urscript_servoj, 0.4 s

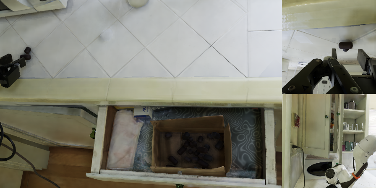R joints -2 24 15 -116 -84 136 118, 673 28 48, 50 -53 -68, 68 73 -7, 42. Camera 174 -311 711, 38 11 -92, -35 -90 -26
servoj([-0.0409, 0.4222, 0.2557, -2.0214, -1.4575, 2.3702, 2.0551])
rq_move(134)

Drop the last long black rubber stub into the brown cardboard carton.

servoj([-0.0247, 0.4380, 0.2453, -2.0095, -1.4696, 2.3615, 2.0703])
